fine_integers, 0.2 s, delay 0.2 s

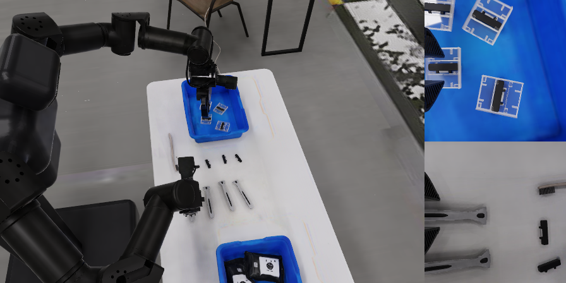R 384 -66 47, 2 37 -93, 100 -4 0, 29. L 499 335 48, 3 0 -100, -25 -97 -1, 25. Camera 377 -625 1163, 9 59 -81, 99 -16 0
38385,-6605,4681,-20569,-19753,-3975,2887,49851,33483,4825,-31150,3901,-481,2490

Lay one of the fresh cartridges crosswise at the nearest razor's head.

38392,-6621,4668,-20572,-19753,-3971,2962,50143,33540,2526,-31194,3565,-566,2506
